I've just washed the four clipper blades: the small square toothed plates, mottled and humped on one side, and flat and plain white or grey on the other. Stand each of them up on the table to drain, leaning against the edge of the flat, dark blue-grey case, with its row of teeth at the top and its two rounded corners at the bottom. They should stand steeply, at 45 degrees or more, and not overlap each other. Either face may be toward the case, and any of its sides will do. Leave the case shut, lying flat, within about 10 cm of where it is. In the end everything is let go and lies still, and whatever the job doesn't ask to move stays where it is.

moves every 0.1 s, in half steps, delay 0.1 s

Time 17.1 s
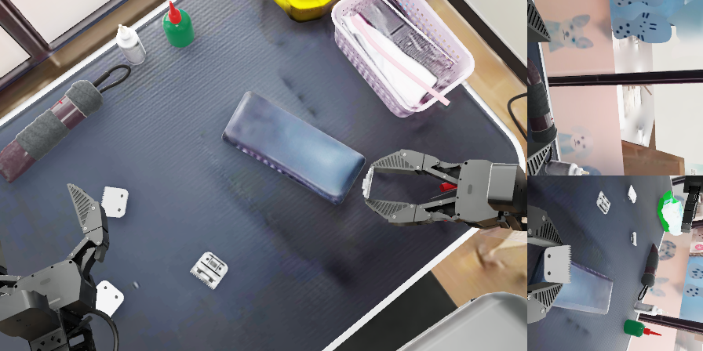C579 R536720289416550521523499597045e644627290 L421700283460527588591500542108e489691152

R500510500499524504490
R498508499501526506490
R499510502501530506490
R497508495498524506490
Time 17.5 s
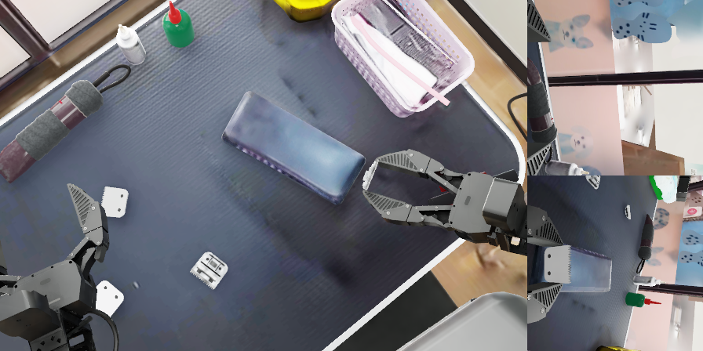C579 R536721290421546539544499590045e642635290 L421700283460527588591500542108e489691152

R494504495499520504490
R495502496500510503490
R495502493
hold
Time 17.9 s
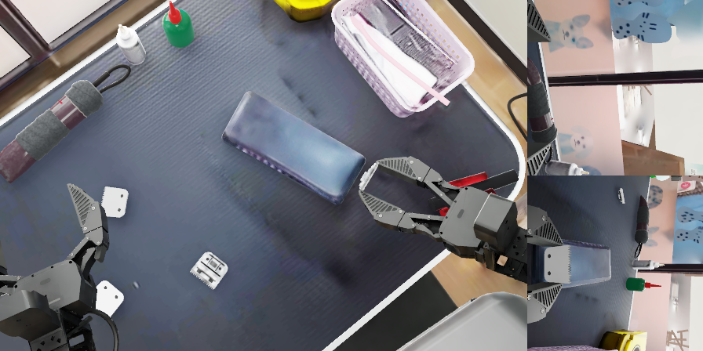C579 R536722290423545546551500586045e641641289 L421700283460527588591500542108e489691152

hold
hold
R500510497
R501522496
R501530496500498497490
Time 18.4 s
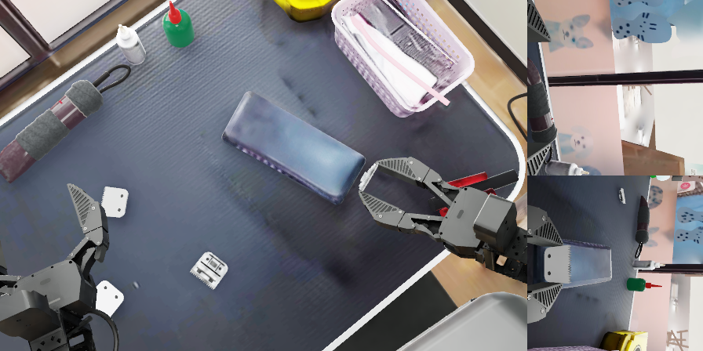C579 R536724290423545546551500586045e640642289 L421700283460527588591500542108e489691152

R501530496
R501530498
R500530500498500499490
R498528499
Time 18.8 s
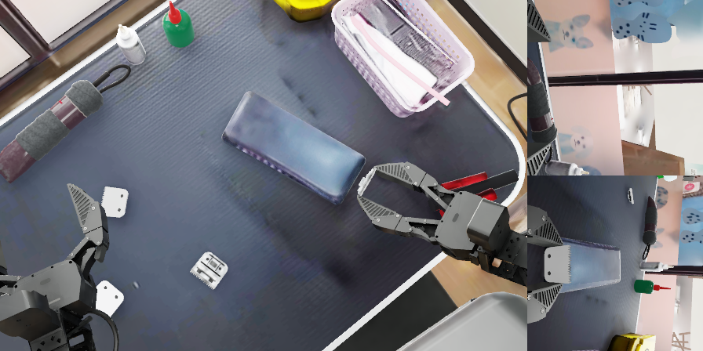C579 R536730289423546545550500586045e639646289 L421700283460527588591500542108e489691152

R497522500498500499490
R497516500
R497512503
R497512503
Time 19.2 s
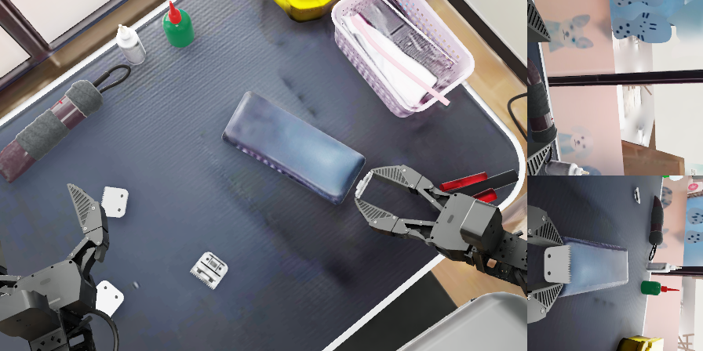C579 R536734289423547544550500587045e638649288 L421700283460527588591500542108e489691152

R497510503
R495510503
R493510505
R495506503
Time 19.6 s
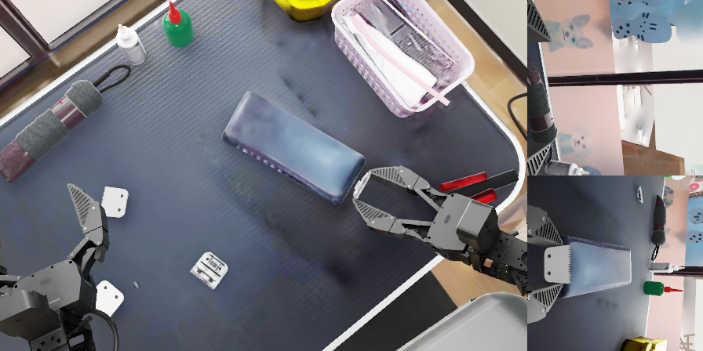C579 R535736289423547544550500587045e637650288 L421700283460527588591500542108e489691152

R496502505
R496500505
R497500503
R497498503500500500514
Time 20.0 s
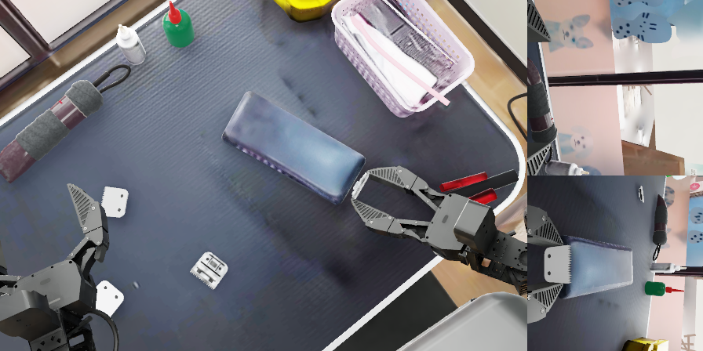C579 R535737289424547544550500587045e637651288 L421700283460527588591500542108e489691152

R497498503500500500511
R499498504500500500508
hold
hold
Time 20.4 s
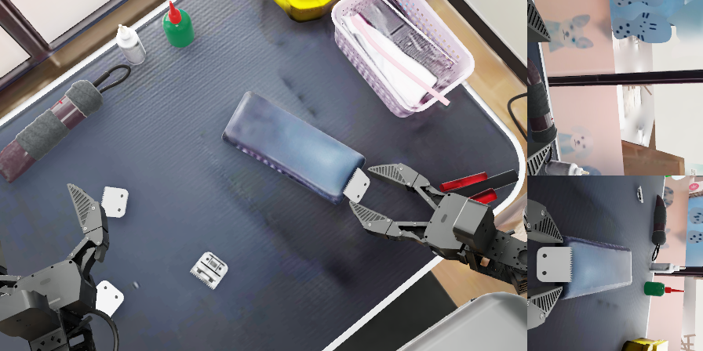C579 R534736289423547544550500587054e637650288 L421700283460527588591500542108e489691152

hold
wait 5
R498502499493500489500
R498504499489500478500
R493494502488500477500
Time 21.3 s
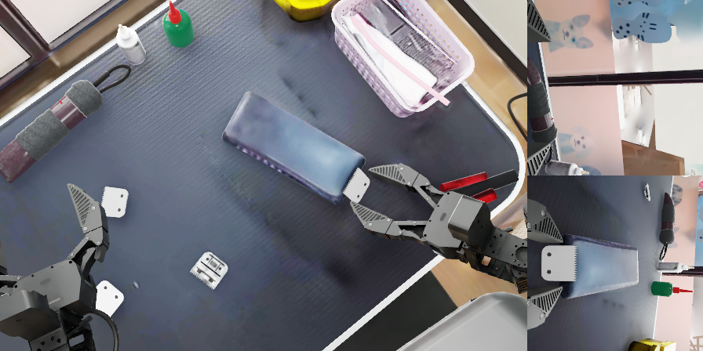C579 R535738289428555542550500586054e637648289 L421700283460527588591500542108e489691152

R493494502486500479500
R493492502486500479500
R493494502488500477500
R490492502488500477500
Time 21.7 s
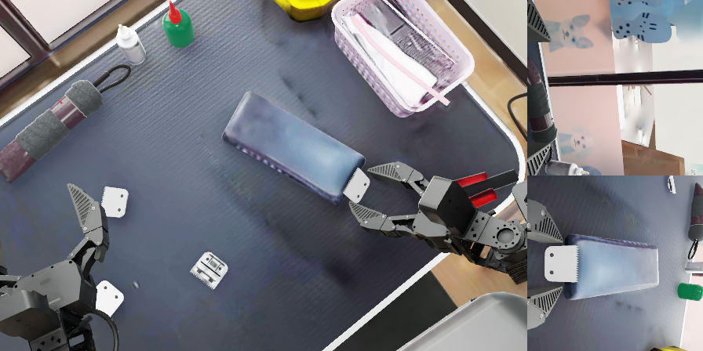C579 R535739289440572535550500586054e637642293 L421700283460527588591500542108e489691152

R491492505488500477500
R489492507488500477500
R488492508489500478500
R485492506490498484500
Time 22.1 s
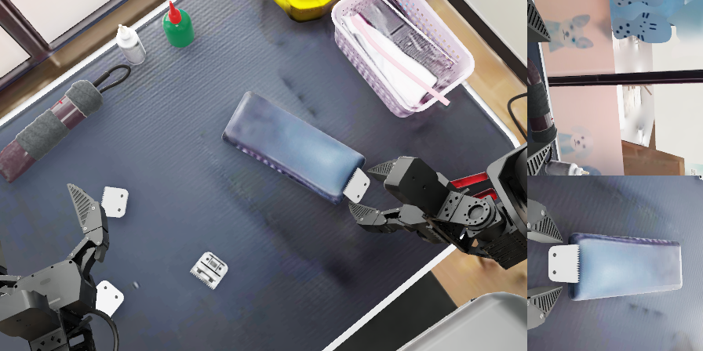C579 R536739289456586526551500586054e634641296 L421700283460527588591500542108e489691152

R487494507493498487500
R489496507498500493479
R491496505500500500479
R500500500500500500484
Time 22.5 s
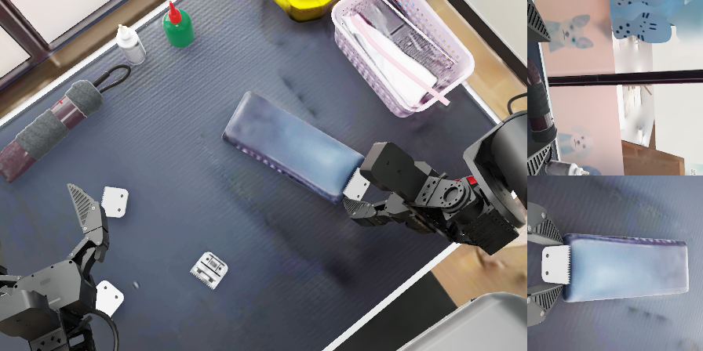C579 R534738289460589523550500586044e632642298 L421700283460527588591500542108e489691152

R498500499500500500489
R500500500500500500489
R500500500500500500489
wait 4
R505488497
R511476493
R511466496507500511490
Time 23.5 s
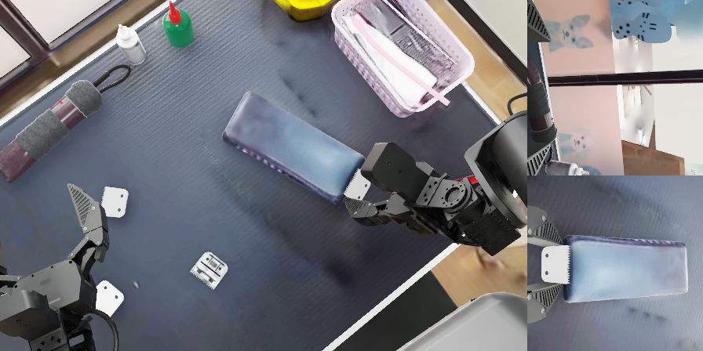C579 R535736288460589523550500586044e633640298 L421700283460527588591500542108e489691152

R504462501512500520490
R512470492511500522490
R512472492511502524490
R515478491512502523490
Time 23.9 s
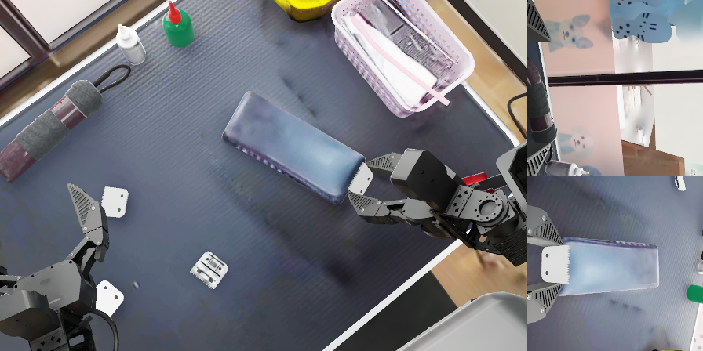C579 R534727290445577532550500586044e639635294 L421700283460527588591500542108e489691152

R516482490512500523490
R513486493514500524490
R513492493512500523490
R511498493512500523490
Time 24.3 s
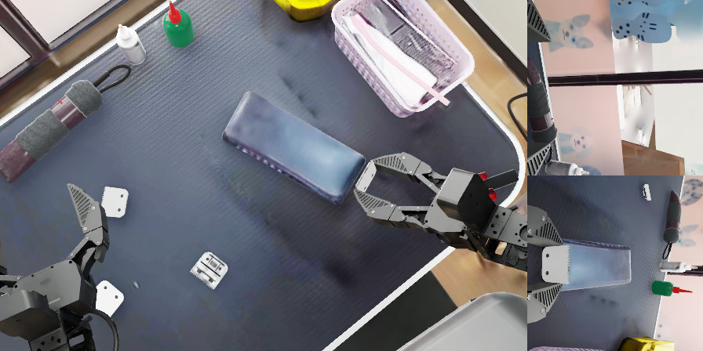C579 R535722290432561540550499586044e641634291 L421700283460527588591500542108e489691152

R505498497513502526490
R504504495509502520490
R502510494509500515490
R501508496504500508490
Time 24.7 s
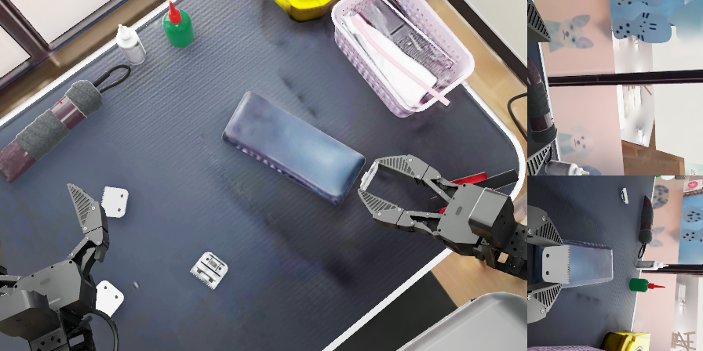C579 R535721290423545546551499586044e641639290 L421700283460527588591500542108e489691152

R504506495
hold
hold
hold
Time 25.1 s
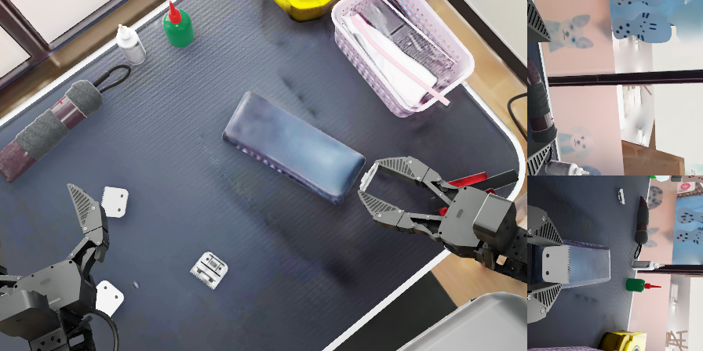C579 R535722290423545546551500586044e640642290 L421700283460527588591500542108e489691152

R503512497
R503524497
R500530497502498501490
R500530497
R500530497
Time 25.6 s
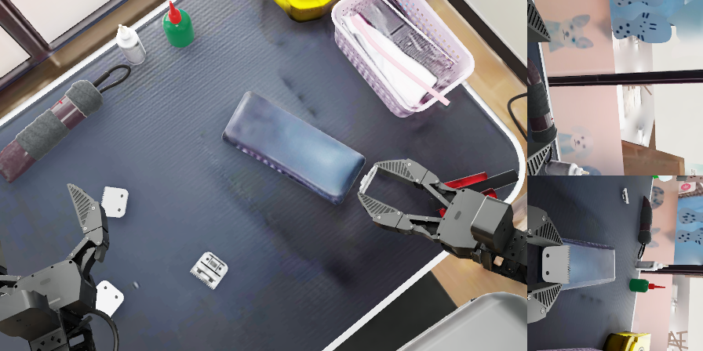C579 R536727290423544545550500586044e639645289 L421700283460527588591500542108e489691152

R497530497
R497518497
R498516499
R497518500
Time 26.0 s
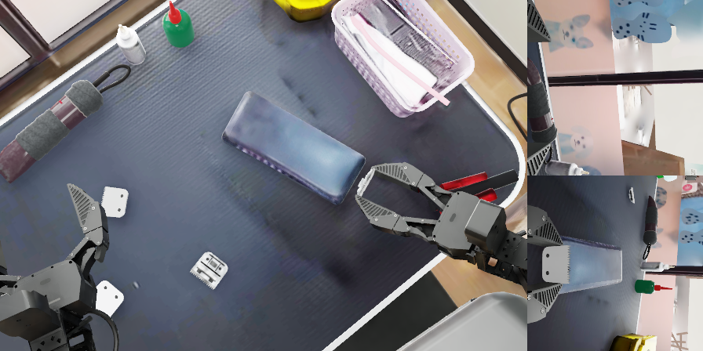C579 R536732290422544545550499586044e637648289 L421700283460527588591500542108e489691152

R497516500
R496512502
R496510502
R496510502
